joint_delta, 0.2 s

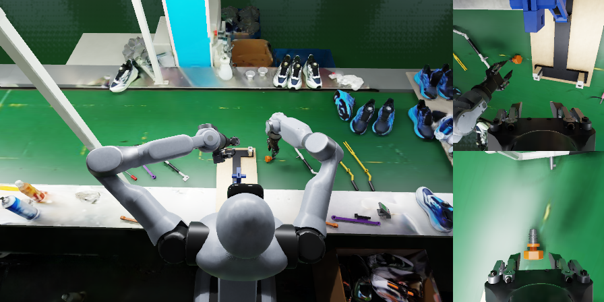R joints -140 -72 71 58 -140 4 56, 615 -195 56, 1 -2 -100, -94 -34 0, 48. L joints 115 45 -95 -117 8 -7 48, 496 26 323, 49 -34 -80, 2 92 -38, 48. Camera -192 33 1330, 54 2 -84, 3 -100 -1

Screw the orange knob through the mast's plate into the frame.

R503500495501501500497501 L488545485537431528552499
